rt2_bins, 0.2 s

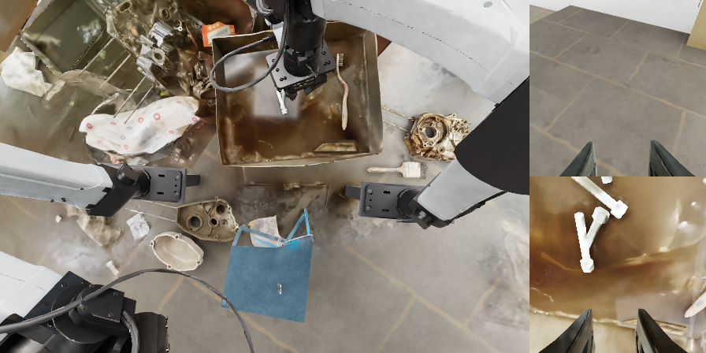R 211 -36 463, -21 -7 -98, 40 -91 -2, 28. L -312 138 630, -93 5 -37, 4 100 4, 35. Camera 39 5 933, -1 3 -100, 7 -100 -3

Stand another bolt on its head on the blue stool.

0 128 131 124 128 128 128 181 128 128 128 128 128 129 163
